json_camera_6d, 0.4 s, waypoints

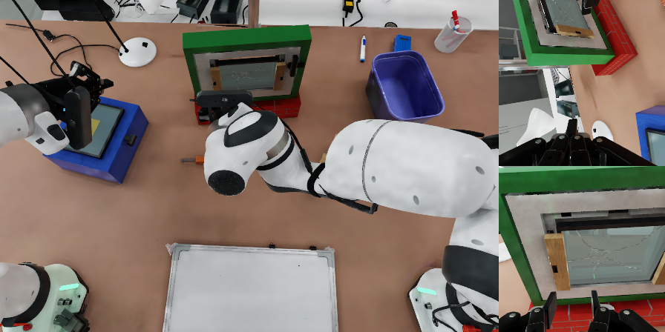R -63 -180 845, -5 -62 78, 100 -4 3, 44. L -325 -189 706, 38 -46 80, -27 78 57, 0. Camera 927, 1 -38 -93
{"right": {"position": [-0.063, -0.180, 0.845], "rotation": [-0.012, -0.783, -0.622, 0.999, -0.042, 0.034], "gripper": 0.044}, "left": {"position": [-0.325, -0.189, 0.706], "rotation": [0.885, 0.432, -0.173, -0.269, 0.778, 0.568], "gripper": 0.000}}

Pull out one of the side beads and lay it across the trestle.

{"right": {"position": [-0.086, -0.187, 0.858], "rotation": [-0.030, -0.735, -0.677, 0.996, -0.080, 0.043], "gripper": 0.045}, "left": {"position": [-0.326, -0.189, 0.706], "rotation": [0.885, 0.432, -0.173, -0.269, 0.778, 0.568], "gripper": 0.000}}
